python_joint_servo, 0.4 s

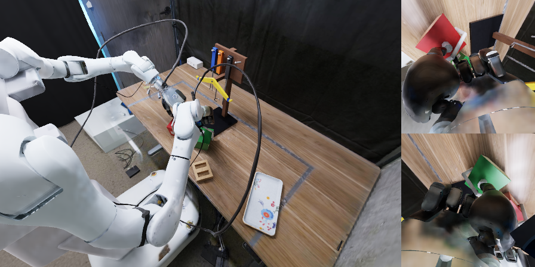R joints -46 -25 -23 -120 -69 14 66, 501 -61 124, 7 -13 -99, -90 -43 0, 13, tips -19 -149 241, -18 -170 240, -5 -142 145, 21 -138 143, 37 -147 131. L joints 29 55 38 -111 48 -43 -33, 450 84 123, 11 7 -99, 56 -83 1, 14, tips -40 154 228, -39 177 225, -20 154 132, 0 155 130, 15 166 116. Camera 142 -497 750, 40 50 -76, 77 -64 -1
right.servo_j([-0.798, -0.443, -0.404, -2.086, -1.200, 0.243, 1.155])
right.gripper.move(0.013)
right.move_thumb(-0.019, -0.149, 0.241)
right.move_index(-0.018, -0.170, 0.240)
right.move_middle(-0.005, -0.142, 0.145)
right.move_ring(0.021, -0.138, 0.143)
right.move_little(0.037, -0.147, 0.131)
left.servo_j([0.498, 0.957, 0.659, -1.930, 0.839, -0.746, -0.577])
left.gripper.move(0.014)
left.move_thumb(-0.040, 0.154, 0.228)
left.move_index(-0.039, 0.177, 0.225)
left.move_middle(-0.020, 0.154, 0.132)
left.move_ring(0.000, 0.155, 0.130)
left.move_little(0.015, 0.166, 0.116)

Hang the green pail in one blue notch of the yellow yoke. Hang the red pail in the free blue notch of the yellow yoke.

right.servo_j([-0.808, -0.428, -0.438, -2.093, -1.232, 0.221, 1.151])
right.gripper.move(0.016)
right.move_index(-0.018, -0.169, 0.240)
left.servo_j([0.534, 0.962, 0.657, -1.978, 0.857, -0.708, -0.581])
left.gripper.move(0.016)
left.move_index(-0.039, 0.176, 0.225)
left.move_middle(-0.020, 0.155, 0.132)
left.move_ring(0.000, 0.156, 0.130)
